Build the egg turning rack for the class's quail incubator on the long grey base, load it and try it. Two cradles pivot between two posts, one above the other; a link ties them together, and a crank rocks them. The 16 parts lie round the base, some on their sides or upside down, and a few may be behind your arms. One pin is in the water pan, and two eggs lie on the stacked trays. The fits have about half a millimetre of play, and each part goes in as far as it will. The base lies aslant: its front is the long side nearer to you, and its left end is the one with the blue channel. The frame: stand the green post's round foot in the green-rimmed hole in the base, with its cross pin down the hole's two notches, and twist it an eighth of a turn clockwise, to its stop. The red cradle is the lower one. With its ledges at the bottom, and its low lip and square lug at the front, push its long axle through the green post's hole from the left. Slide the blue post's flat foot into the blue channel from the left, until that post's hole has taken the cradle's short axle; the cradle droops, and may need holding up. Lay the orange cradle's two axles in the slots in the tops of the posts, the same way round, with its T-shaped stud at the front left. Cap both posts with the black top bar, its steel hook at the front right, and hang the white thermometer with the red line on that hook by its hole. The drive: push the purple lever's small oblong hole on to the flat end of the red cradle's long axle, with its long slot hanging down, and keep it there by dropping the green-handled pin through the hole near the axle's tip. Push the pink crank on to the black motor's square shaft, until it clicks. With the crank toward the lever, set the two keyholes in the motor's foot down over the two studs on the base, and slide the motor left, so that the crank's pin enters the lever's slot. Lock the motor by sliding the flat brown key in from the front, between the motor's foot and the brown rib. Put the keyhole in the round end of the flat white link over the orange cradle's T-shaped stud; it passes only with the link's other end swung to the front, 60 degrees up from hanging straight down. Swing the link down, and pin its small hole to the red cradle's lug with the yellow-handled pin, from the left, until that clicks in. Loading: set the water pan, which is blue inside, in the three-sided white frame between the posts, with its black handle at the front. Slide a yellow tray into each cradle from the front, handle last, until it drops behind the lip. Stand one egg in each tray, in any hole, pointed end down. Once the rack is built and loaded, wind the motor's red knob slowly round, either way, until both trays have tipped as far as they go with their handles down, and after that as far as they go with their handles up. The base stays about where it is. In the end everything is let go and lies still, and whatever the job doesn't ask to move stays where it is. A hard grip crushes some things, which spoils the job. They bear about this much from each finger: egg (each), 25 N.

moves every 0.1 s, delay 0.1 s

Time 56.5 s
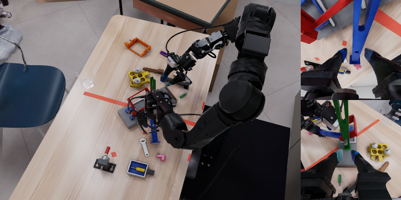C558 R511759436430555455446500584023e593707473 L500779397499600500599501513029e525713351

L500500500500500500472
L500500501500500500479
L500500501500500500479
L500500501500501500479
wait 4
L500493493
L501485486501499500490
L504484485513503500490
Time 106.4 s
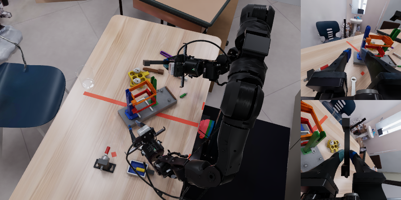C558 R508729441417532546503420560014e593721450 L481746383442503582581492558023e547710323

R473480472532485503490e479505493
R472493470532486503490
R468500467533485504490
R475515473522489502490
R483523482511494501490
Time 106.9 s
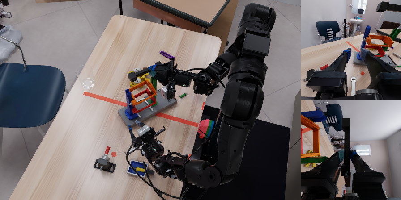C558 R493725425405502531500400505014e580723447 L481746383442503582581492558023e547710323

R492522491504498500490e483498502
R497516497e486498505
R498506500
R500503501
hold
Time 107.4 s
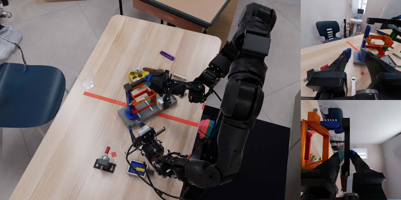C558 R491732422404501529499400502014e575723447 L481746383442503582581492558023e547710323

hold
hold
R500502501501500501490
R500505502
R500505502
R500504500
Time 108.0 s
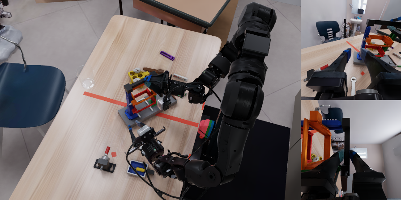C558 R491734422405501530500400502014e575723447 L481746383442503582581492558023e547710323

R500505499
R500505499e495499502
R500505498e495499502
R499506499
R500505500
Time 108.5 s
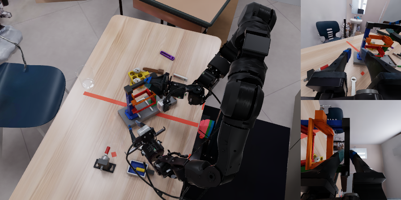C558 R491737422404500530500400501014e574722447 L481746383442503582581492558023e547710323

R500505500
R500506500
R500505500
R500503499
R500503500
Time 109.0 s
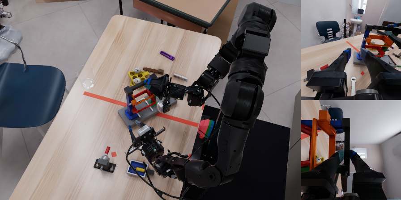C558 R491738422404499529501400500014e573722447 L481746383442503582581492558023e547710323

R501503500
R501503500
R501503500
R501503500
R501503501
R500502501
R500502501500500499514
R501503501499501499510
R510501498500500500506
R519498495
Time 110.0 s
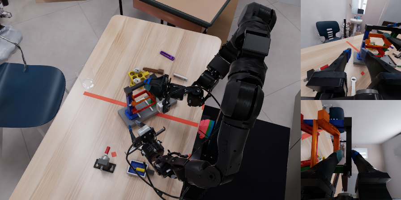C558 R491739423405500530500400501023e574722448 L481746383442503582581492558023e547710323

R523495488500494501500
R522492484500489502500
R518491485502482503500
R515491487504477504500
R518497498509472502500e520482539
